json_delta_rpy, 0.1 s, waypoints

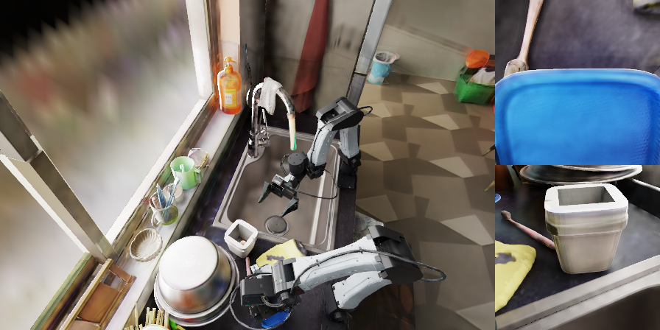R 267 26 84, 37 91 -20, 92 -38 -1, 98. L 192 355 64, 9 -7 -99, -75 -66 -2, 93. Camera 184 642 982, 19 -65 -74, -96 -28 0

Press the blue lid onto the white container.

{"right": {"position": {"x": 0.3, "y": 0.5, "z": -0.9}, "rotation": {"roll": -0.1, "pitch": 0.1, "yaw": -0.2}, "grip": 1.00}, "left": {"position": {"x": 7.3, "y": -56.5, "z": 55.5}, "rotation": {"roll": -3.9, "pitch": -0.2, "yaw": -16.1}, "grip": 0.54}}
